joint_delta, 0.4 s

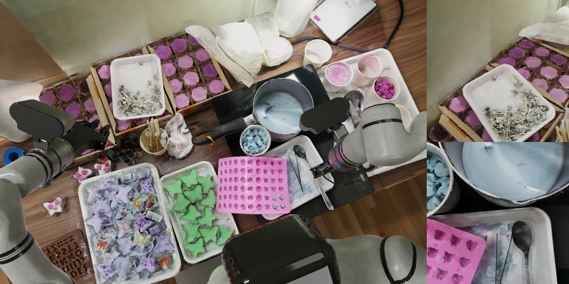R joints 28 74 -123 -131 -114 -97 248, 173 -233 127, -2 0 -100, 3 -100 -1, 21. L joints -30 -103 63 91 127 96 -144, 437 208 203, 44 -43 -79, -73 -68 -4, 20. Camera 133 59 1008, 22 -9 -97, -37 -93 0

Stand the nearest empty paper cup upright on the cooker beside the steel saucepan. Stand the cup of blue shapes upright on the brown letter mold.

R328336618522528562300501 L399459626655538648345499
